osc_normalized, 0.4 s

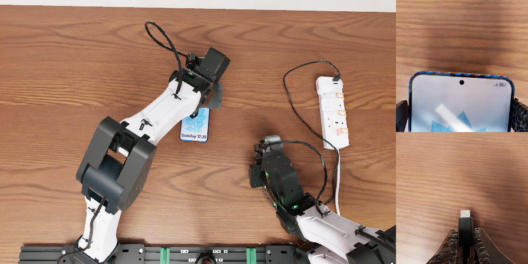R 266 -146 27, 74 17 -65, 20 -98 -3, 10. L 424 23 59, 39 -2 -92, -4 -100 0, 76. Camera 29 37 898, 33 -2 -94, 1 -100 2

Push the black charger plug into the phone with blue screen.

[0.034, 0.007, -0.055, 0.002, 0.007, 0.012, 1.00, -0.020, -0.319, -0.019, 0.006, -0.009, 0.123, 0.22]
